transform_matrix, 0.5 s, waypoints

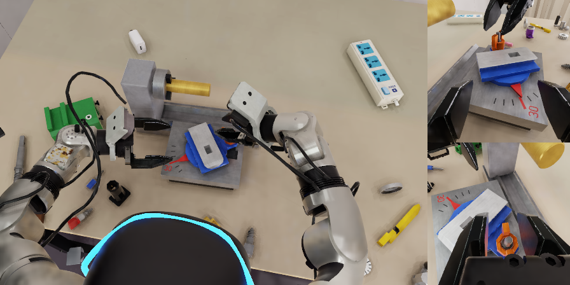R 381 41 118, 14 82 -56, 98 -18 -3, 31. L 325 142 97, 38 -90 -21, -92 -39 2, 70. Camera 46 -38 710, 44 13 -89, 28 -96 0
right matrix: 0.122 0.983 0.138 0.381 0.543 -0.182 0.820 0.041 0.831 -0.025 -0.556 0.118; gripper: 0.031
left matrix: 0.102 -0.920 0.377 0.325 -0.190 -0.390 -0.901 0.142 0.976 0.020 -0.215 0.097; gripper: 0.070

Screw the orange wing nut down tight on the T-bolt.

right matrix: 0.068 0.992 0.101 0.387 0.548 -0.122 0.828 0.031 0.834 -0.001 -0.552 0.096; gripper: 0.000
left matrix: 0.101 -0.921 0.377 0.325 -0.191 -0.390 -0.901 0.142 0.976 0.019 -0.215 0.098
